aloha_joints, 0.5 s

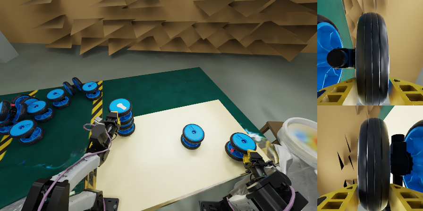R joints -64 84 12 60 -65 79, 251 -482 138, 100 2 -9, -9 0 -100, 33. L joints -7 71 30 41 -1 -91, 395 265 253, 99 -10 -1, 1 2 100, 33. Camera -71 19 842, 68 1 -73, 3 -100 2
[-0.120, 1.241, 0.518, 0.712, -0.019, -1.593, 0.35, -1.113, 1.468, 0.202, 1.049, -1.129, 1.378, 0.35]

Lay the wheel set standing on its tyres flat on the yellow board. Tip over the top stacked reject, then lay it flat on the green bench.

[-0.120, 1.241, 0.516, 0.733, -0.018, -1.595, 0.00, -1.121, 1.681, 0.151, 1.332, -1.149, 1.415, 0.00]
